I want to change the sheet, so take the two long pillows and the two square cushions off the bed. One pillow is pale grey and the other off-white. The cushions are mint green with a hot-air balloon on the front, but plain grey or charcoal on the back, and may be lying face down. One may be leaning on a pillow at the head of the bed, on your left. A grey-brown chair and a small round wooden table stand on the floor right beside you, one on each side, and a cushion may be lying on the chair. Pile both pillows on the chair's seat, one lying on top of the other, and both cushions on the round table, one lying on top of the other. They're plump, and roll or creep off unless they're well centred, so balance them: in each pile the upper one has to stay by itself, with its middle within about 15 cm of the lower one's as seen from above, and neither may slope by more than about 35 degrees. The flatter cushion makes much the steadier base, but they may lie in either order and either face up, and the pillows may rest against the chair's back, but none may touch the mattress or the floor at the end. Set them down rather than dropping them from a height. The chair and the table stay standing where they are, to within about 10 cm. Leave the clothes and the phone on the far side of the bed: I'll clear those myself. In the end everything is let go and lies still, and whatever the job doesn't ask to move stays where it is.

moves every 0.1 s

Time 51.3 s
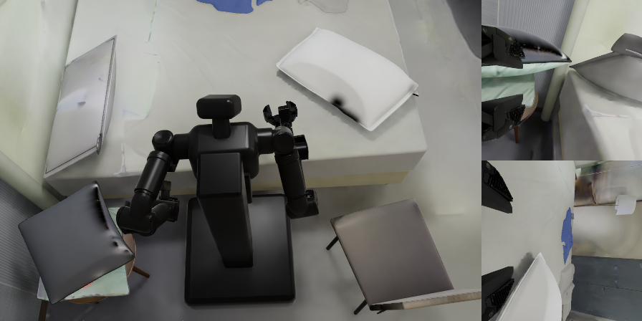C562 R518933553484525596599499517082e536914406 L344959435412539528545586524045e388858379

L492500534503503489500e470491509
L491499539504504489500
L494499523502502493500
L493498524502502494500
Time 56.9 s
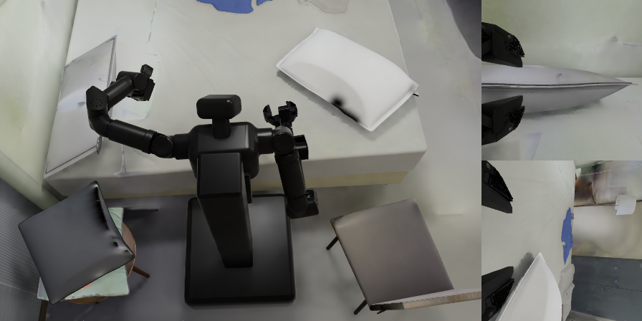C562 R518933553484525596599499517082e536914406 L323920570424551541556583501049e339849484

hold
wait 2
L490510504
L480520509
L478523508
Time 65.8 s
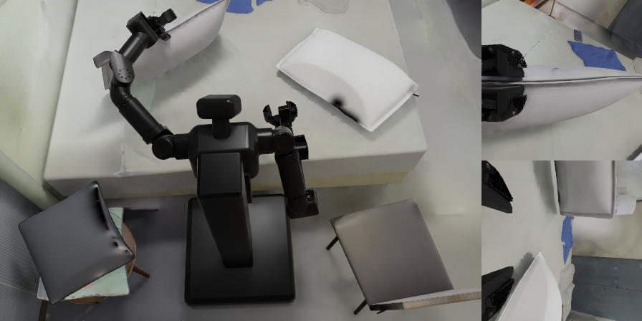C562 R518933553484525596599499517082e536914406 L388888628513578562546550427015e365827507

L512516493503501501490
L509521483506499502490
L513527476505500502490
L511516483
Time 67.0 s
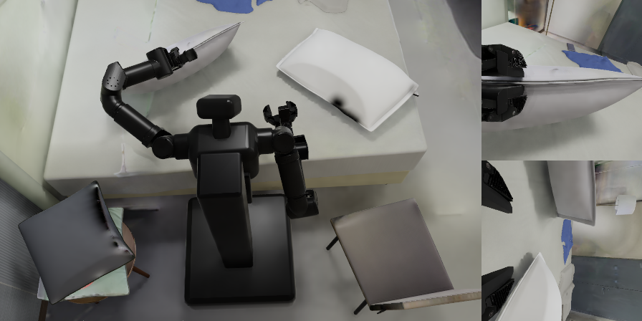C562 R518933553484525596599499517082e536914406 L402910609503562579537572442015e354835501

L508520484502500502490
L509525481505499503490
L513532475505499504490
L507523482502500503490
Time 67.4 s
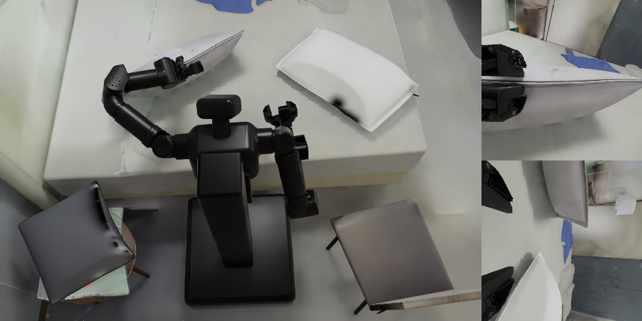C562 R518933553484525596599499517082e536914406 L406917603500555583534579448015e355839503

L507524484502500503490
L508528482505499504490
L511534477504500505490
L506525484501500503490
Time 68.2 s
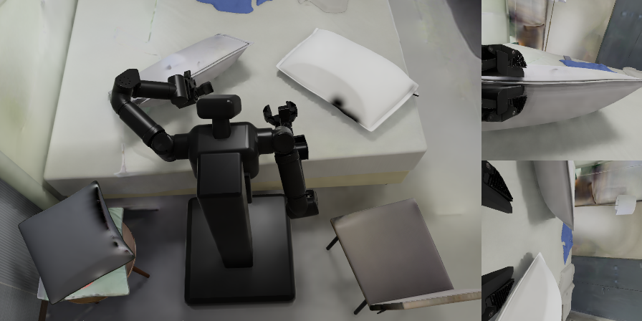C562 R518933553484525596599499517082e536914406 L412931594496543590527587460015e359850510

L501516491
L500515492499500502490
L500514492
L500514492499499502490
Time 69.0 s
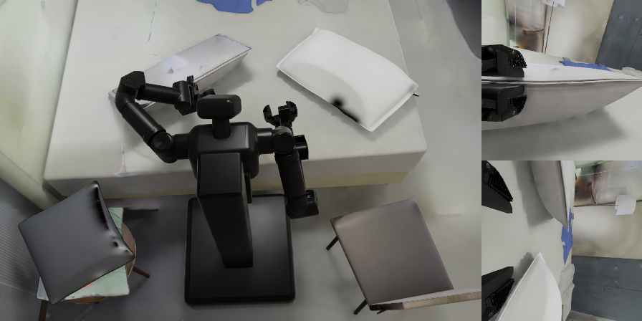C562 R518933553484525596599499517082e536914406 L414936591495539592525590463014e362854513

L498510494
L498510494
L498510494
L498510494
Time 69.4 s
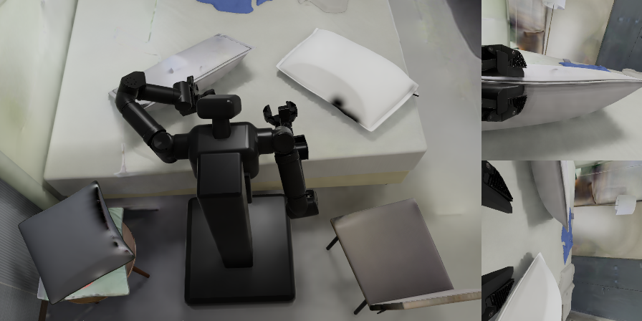C562 R518933553484525596599499517082e537914407 L414936591494538592524590464014e362855513

L498509495
L498509495
L498509495
L498509495
R487495506501496499500 L498509495497500501532
R473491511501492497500 L498509495497500501532
R465486515502489497500e533510529 L497509495498500501527
R475489511502492498500e532505523 L496506496498500501512
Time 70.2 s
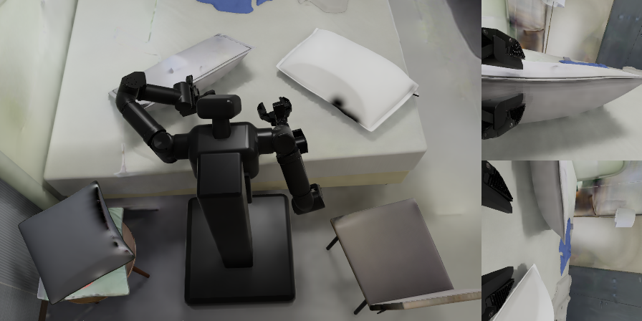C562 R508930557475524594596495527082e544917414 L414938590495540591524589462043e362855513

R476491510502492496500 L498504498
R470492510501490495500 L499501499
R465488512502489494500
R477491508502493496500
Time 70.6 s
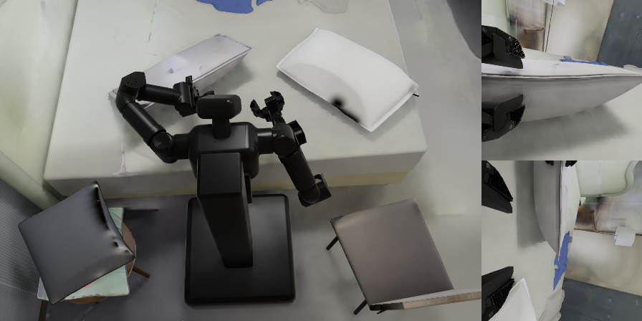C562 R498927561465525590592488538082e551920424 L414938590494541591524589462045e362855513

R475492507502492496500
R469493508502489493500
R468491509503489493500
R467492508503489492500 L501495492
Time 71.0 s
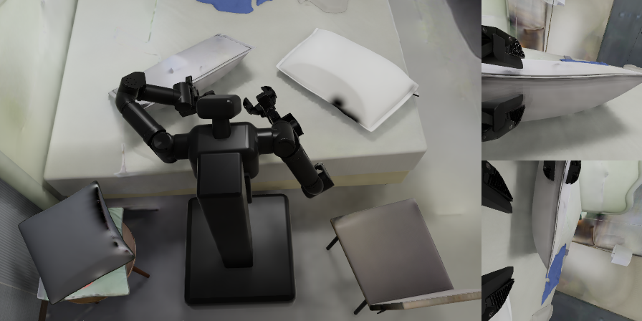C562 R486925564456526586584479550082e555922436 L414938589494541591523589461045e362855513

R464494507503488490500 L501491483
R472493506503490492500 L502491485
R472494506504489492500 L502488481
R469496506504488490500 L503483473
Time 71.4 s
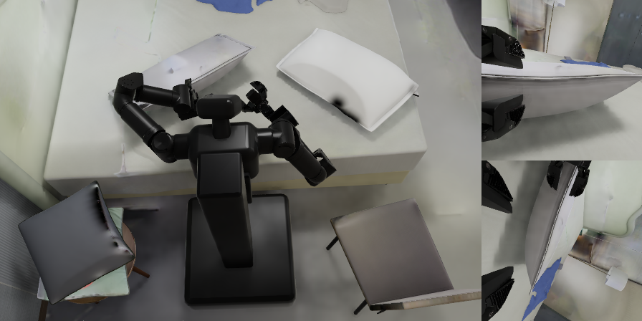C562 R474923566446529579572466561082e559923451 L414934581494541591523589461045e359854511

R475497505503491492500 L503487478
R478497503503492493492 L500491477500500498500
R478498503504491492492 L496493470
R476497504504491491493 L495495465499501499500
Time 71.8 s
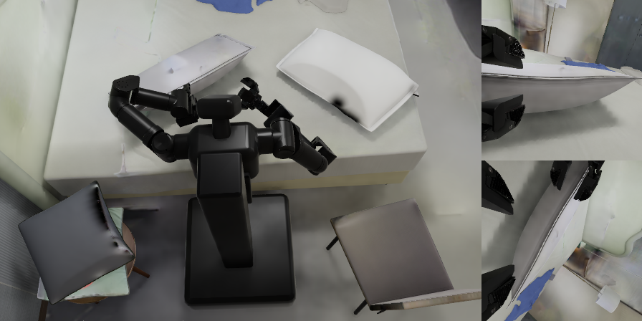C562 R465922567440532574559456567077e561921464 L414930570495541591525589461045e355853506

R477498504504491491492 L491502466499502498500
R477498503505490491495 L487508467499502497500e475513474
R478499503505491491500 L486513467499502497500
R478499502505491491495 L486516467498502497500
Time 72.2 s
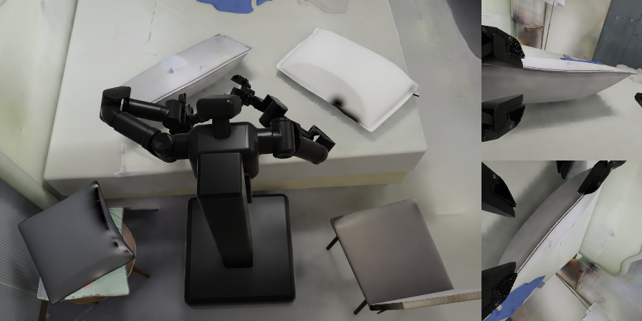C562 R456922568435535568544445571071e561918476 L409933557500542591527588460045e346857496

R479499502505491491495 L485518468498501497500
R480499503505491491500 L484519468498501497500
R487499502503495495500 L490513480
R488499502504495495500 L489513480498500498500
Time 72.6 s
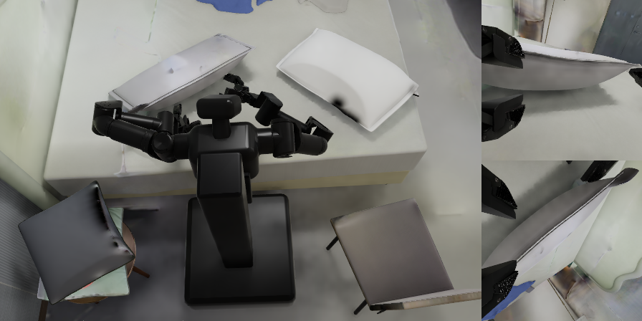C562 R450921569432538563531437571067e560915485 L404939547503543590529586458045e339861484

R484500502505493492500 L488514478499501497500
R482500502506491491500 L483521470498501497500
R489500501503494495500 L489512482
R490501502503495495493 L489512481498500498500
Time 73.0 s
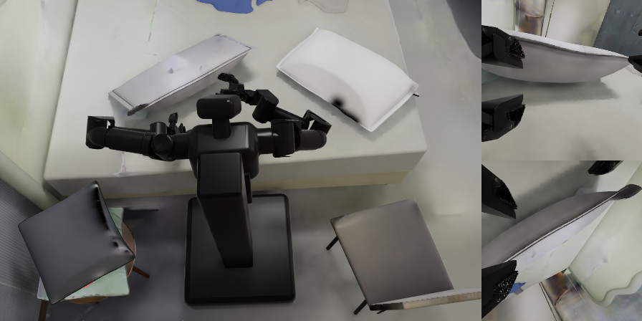C562 R445922570430541559518430569067e559911492 L399945539506545589530584456045e334863471

R487500503505494492493 L488514478
R483499503506492491494 L483520471499500497500
R489499501504495495500 L490513483
R491501503504495494495 L485513484498501500500
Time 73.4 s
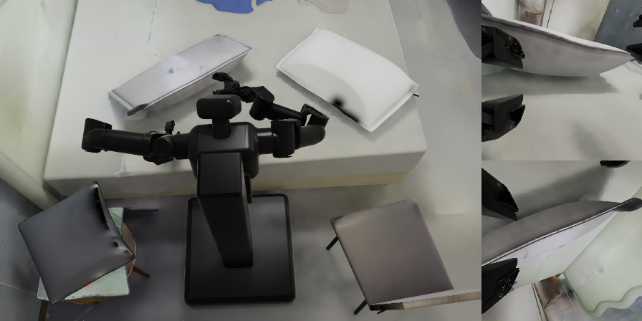C562 R440922571430544556505425566061e558908498 L394950530508545589533583455045e333860466

R488501503505493492495 L486516478
R485499504507492491500 L482521472498501499500
R491500502504496495500 L489514481
R494501502503497495500 L490512483499500499500
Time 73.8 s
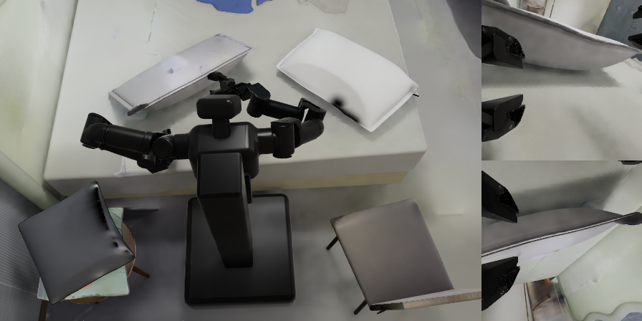C562 R436922572430547553492421560057e556904503 L389956522510546588535581453045e333857469

R494501504504496494500 L491511484
R493499504505496494500 L489514481499500499500
R495500503504497495500 L491510485
R495501502502497496500 L492508488499500499500
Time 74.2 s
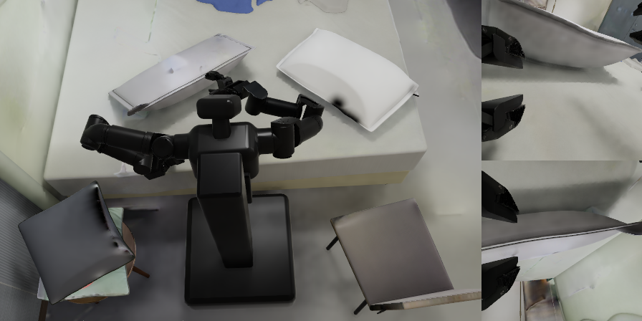C562 R434922573431550553483419556057e554902506 L386960516511546588536581453045e333858468

R496501502502497497500 L494507490
R497500502 L496505493
R499500503503499497500 L498502497
R499500506504498494500
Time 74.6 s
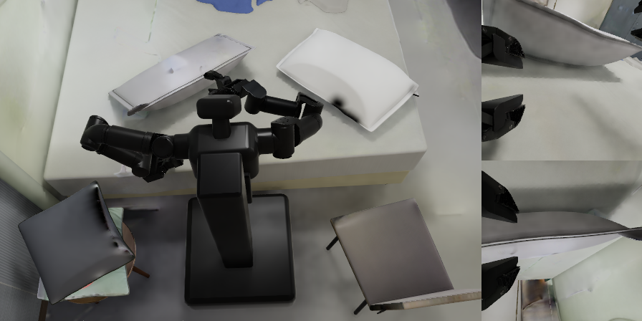C562 R433922574432551552478418552057e553900508 L385962514511547588537580453045e333859467

R498500507504498493500 Le499499495
R498499508504498494500 Le499499494
R498500507504498494500
R500500505503499496500
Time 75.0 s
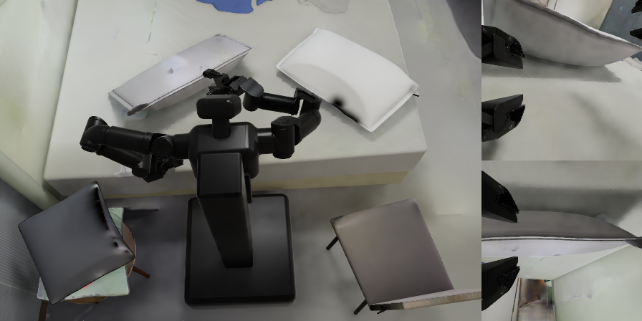C562 R433922577435554554470417547057e552897511 L384962514511547588537580453045e333859466

hold
hold
hold
hold
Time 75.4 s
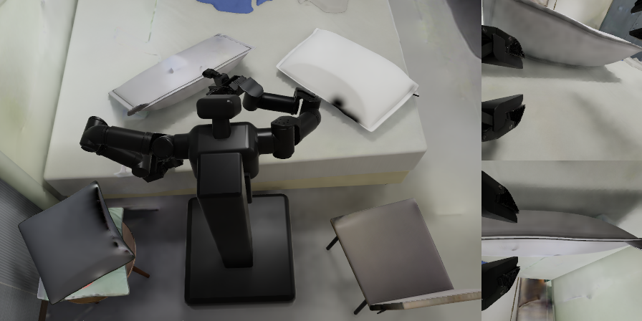C562 R433922577435554554470417547057e551897512 L384961514511547588537580453045e333859466

hold
hold
R491509507
R481519515
R481521516
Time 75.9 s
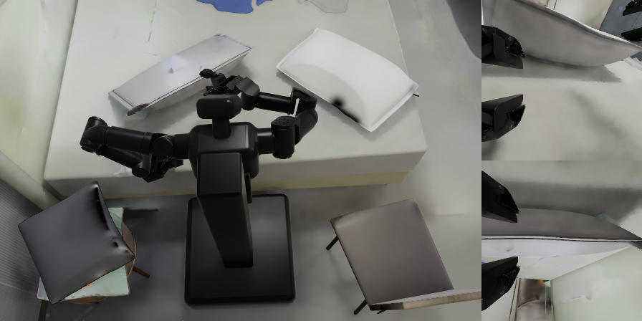C562 R428926581435554554469417547057e547898513 L384962514511547588537580453045e333859466

R482521517
R480522519
R481520516
R482520517
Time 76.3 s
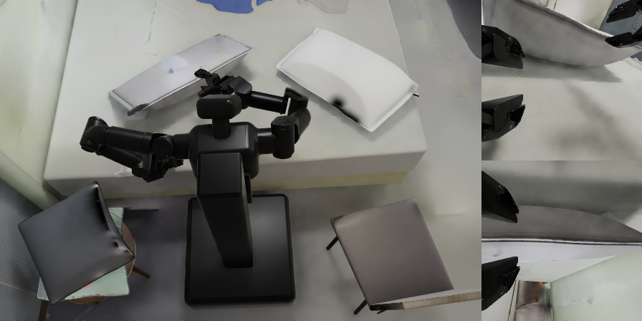C562 R420934587435554554469417547056e538900515 L384962514511547588537580453045e333859466

R479521519
R481519517
R486516515
R493508508500501499482
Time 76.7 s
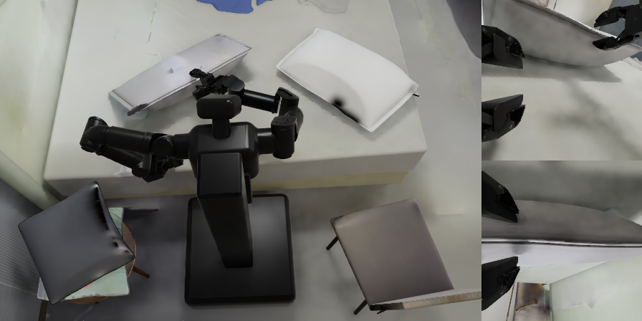C562 R413941593435554554469417547055e529901517 L384962514511547588537580453045e333859466

R499503502499501499482
R501501500499500500460
R500499501500500501460
R501500501500500500461
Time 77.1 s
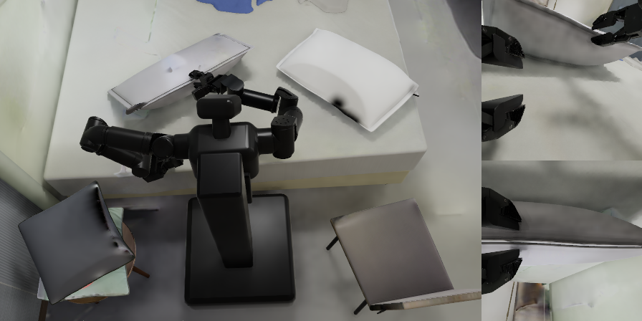C562 R412939594435554554470417546026e528901517 L384962514511547588537580453045e333859466

R502504499500501499469
R502507498499501499480
R502509498498500499483
R502509498498500499484
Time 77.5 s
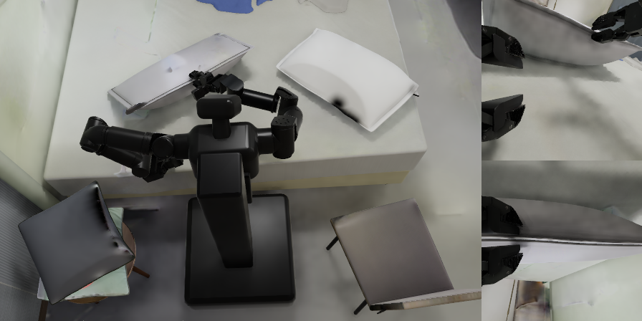C562 R412939594435553554470416546017e528900517 L384962514511547588537580453045e333859466

R503508498498500499484
R503508498
R504498496496501498490
R505487495493501496490
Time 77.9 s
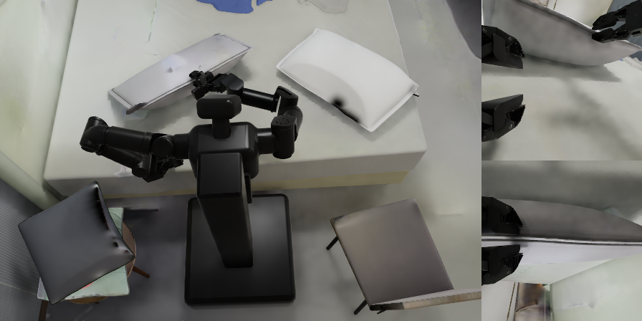C562 R413938593437557553468419549017e528899518 L384962514511547588537580453045e333859466

R505472493491500494490e500477514
R503458495491500494490
R503449493491499494490
R504446491489499494490
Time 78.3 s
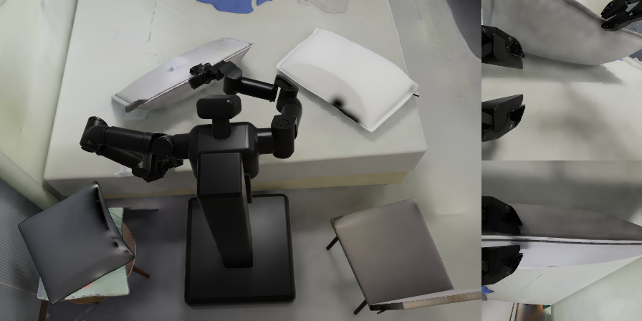C562 R417926589444572541460433562017e527888524 L384962514511547588537580453045e333859466

R506445488489500493490
R507446487489500492490
R506447488492500494490
R505445490495500496490
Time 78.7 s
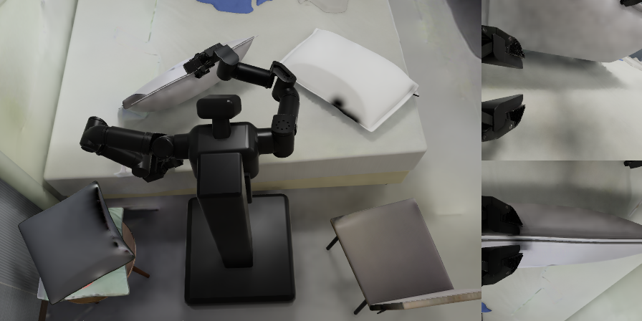C562 R420908582453584528452449572017e524874529 L384962514511547588537580453045e333859466

R505445492
R503443494500500500490
R501463498e501476503
R498480502502500502490e501486501
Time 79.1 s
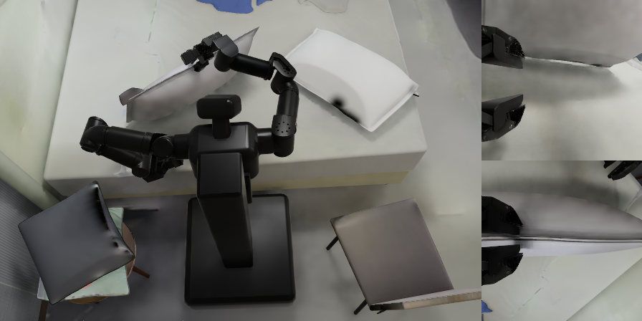C562 R422894579455586525451453573017e523865530 L384962514511547588537580453045e333859466

R499491505503501502490
R499492504
R498492502
R498492502
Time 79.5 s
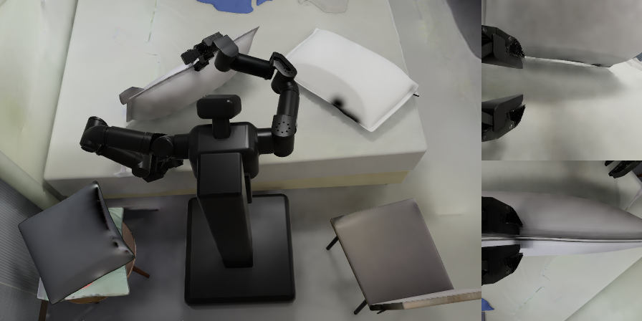C562 R422893580454585526452452573016e523864530 L384962514511547588537580453045e333859466

R498493502
R499494502
R499496501
hold
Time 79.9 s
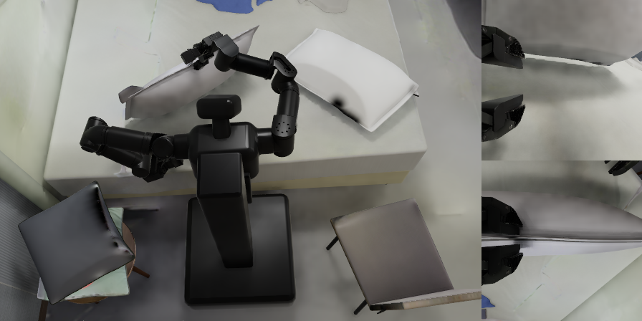C562 R422892580454584527452450572016e523863530 L384962514511547588537580453045e333859466

hold
hold
R501487500
R503474500
R509460498
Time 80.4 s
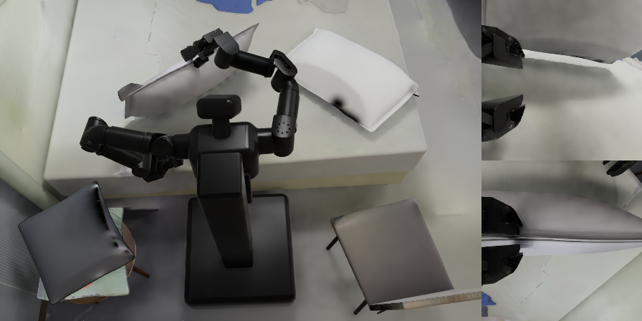C562 R423885580454584527452450572016e524860530 L384962514511547588537580453045e333859466

R515454497500501500490
R527453494500502500490
R535453492501503501490
R542459489501503501490e535474493
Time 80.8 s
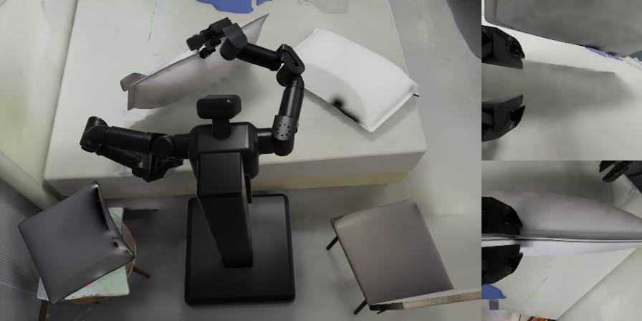C562 R434867577454584528455450574016e531851529 L384962514511547588537580453045e333859466

R544463487501502501490e538476490
R541472489501502500490
R535480491501502500490
R531485490500502500490
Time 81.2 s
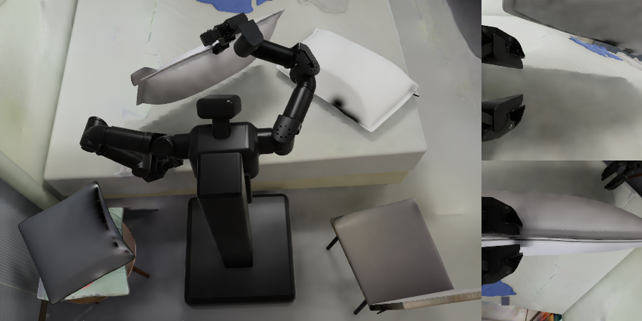C562 R450857572455584531457449574016e544845525 L384962514511547588537580453045e333859466

R522490494
R523490494500502500490e522488489
R529490492e527487485
R535487492501503500490
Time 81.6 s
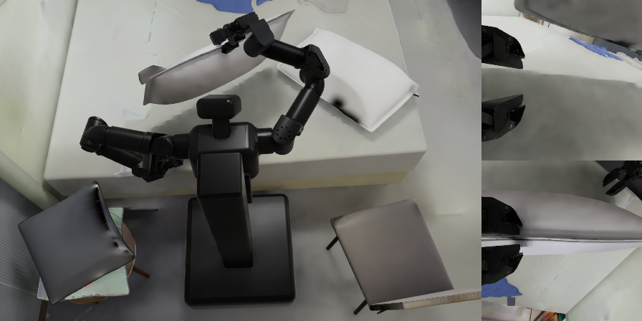C562 R461852569455583532459449575016e553842521 L384962514511547588537580453045e333859466

R524491495
R523492492
R529492491500502500490
R536490491500503500490e528492479
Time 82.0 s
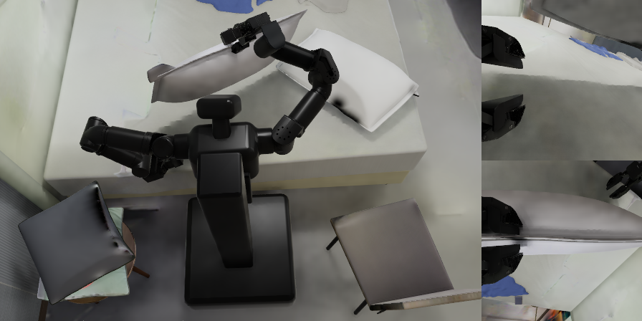C562 R472848565455583533461448576016e561841516 L384962514511547588537580453045e333859466

R524492494e521490482
R524493495501502500490
R529495493
R536493490500503500490
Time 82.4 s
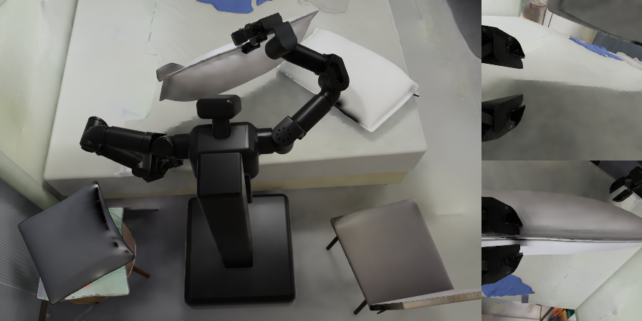C562 R483845562456583536463447576016e570839508 L384962514511547588537580453045e333859466

R524494494
R524495493e517496480
R530495491500502500490e521497475
R538493491500504500490
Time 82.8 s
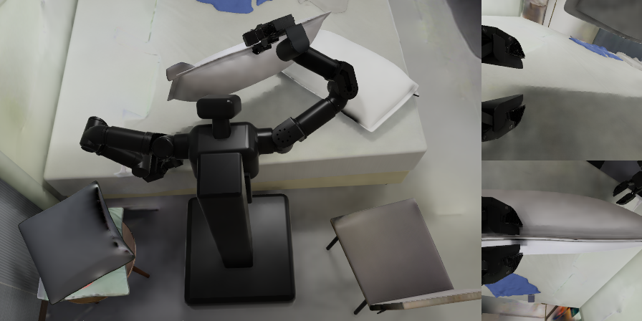C562 R494843558457582537465447577016e578839500 L384962514511547588537580453045e333859466

R524496494
R524496492499501500490
R530495491500502500490
R536494490500503501490
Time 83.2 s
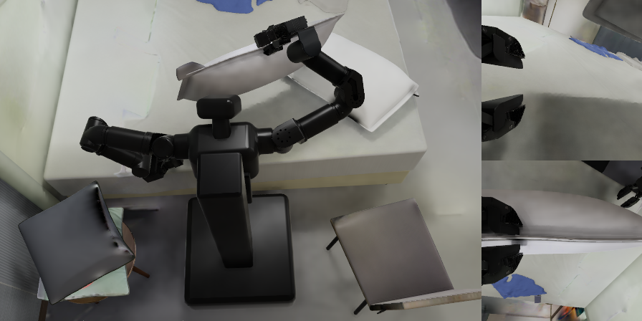C562 R506841555458582539467447578016e584841492 L384962514511547588537580453045e333859466

R524495493e512500478
R524497492499502500490e511500478
R531497491499503500490
R537495490499503501490
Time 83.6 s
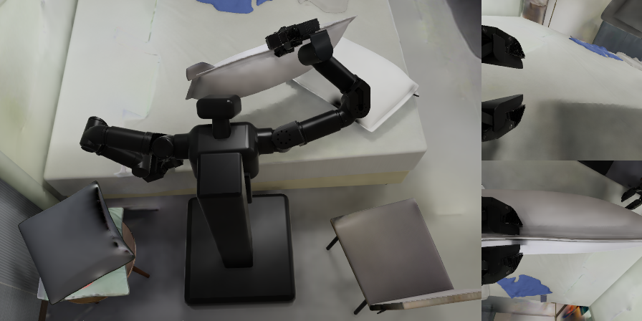C562 R517839551459582540469446578016e588842483 L384962514511547588537580453045e333859466

R525496493
R525497493499502501490
R530497490499503501490
R536496488499504501490
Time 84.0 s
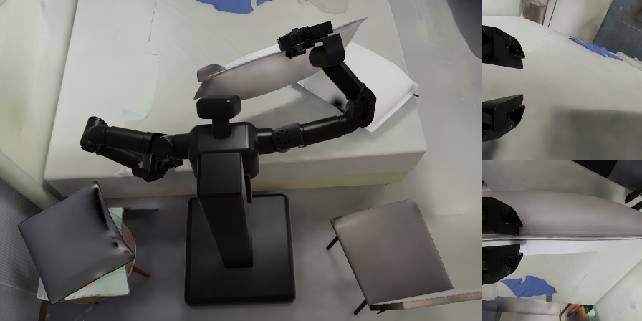C562 R528837547461582542471446579016e592844475 L384962514511547588537580453045e333859466

R525497492
R525498492499502501490
R530498489
R536496487499503501490
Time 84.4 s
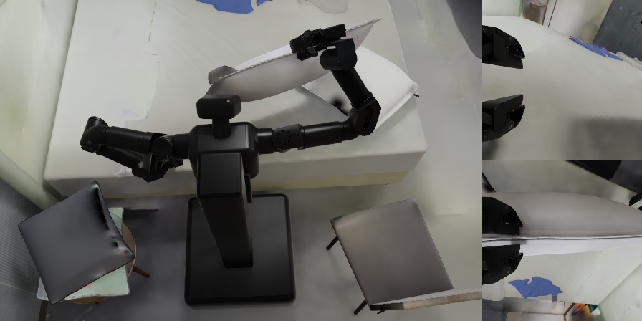C562 R539835542462582543473446579016e594847468 L384962514511547588537580453045e333859466

R525498491499503501490
R525498491499503501490
R530498488
R536496487499503501490
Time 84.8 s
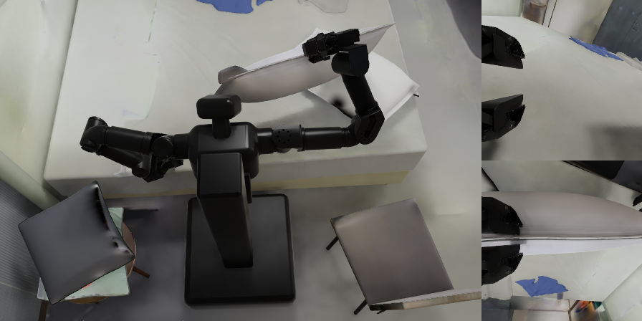C562 R550834538462581546476444579016e595849460 L384962514511547588537580453045e333859466

R525498491498503501490
R526498490497502500490
R532498487498503500490
R536498487498504501490
